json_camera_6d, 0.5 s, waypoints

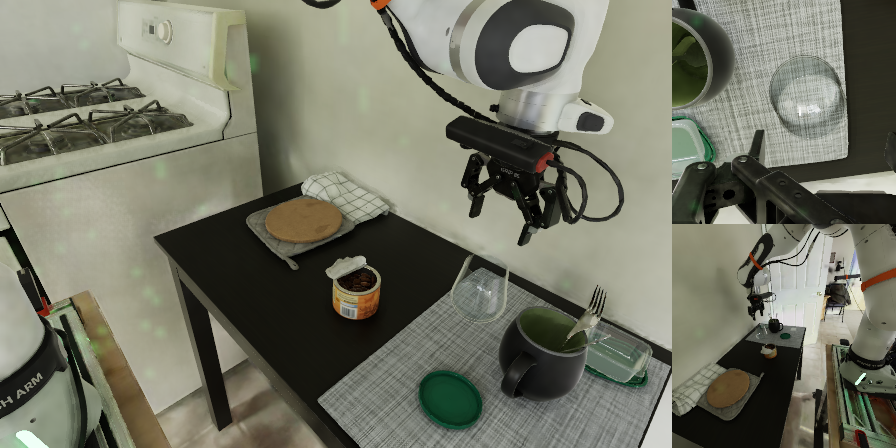R 250 9 604, -2 84 54, -54 -46 70, 87. Camera 507, 1 -85 -53
{"arm": {"position": [0.250, 0.009, 0.604], "rotation": [-0.840, 0.275, -0.468, -0.542, -0.460, 0.703], "gripper": 0.087}}

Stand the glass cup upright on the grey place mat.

{"arm": {"position": [0.253, 0.009, 0.605], "rotation": [-0.840, 0.273, -0.469, -0.542, -0.457, 0.705], "gripper": 0.088}}
